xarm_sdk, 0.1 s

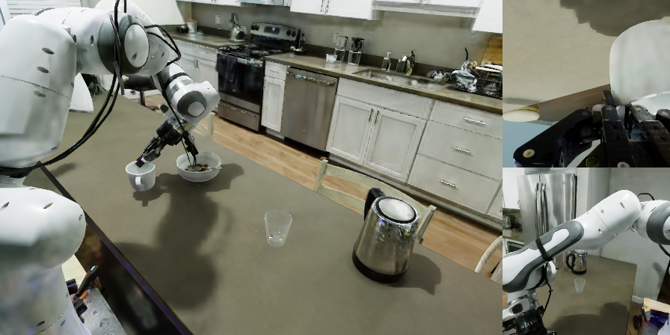R 405 404 105, -66 32 -68, -50 -86 7, 9. Camera -4 -505 623, 63 61 -49, 71 -70 5
arm.set_servo_cartesian([405.2, 404.0, 104.9, 174.0, 46.6, -34.3])
arm.set_gripper_position(90)

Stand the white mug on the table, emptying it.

arm.set_servo_cartesian([401.7, 402.3, 114.0, 171.7, 46.9, -35.9])
arm.set_gripper_position(1)
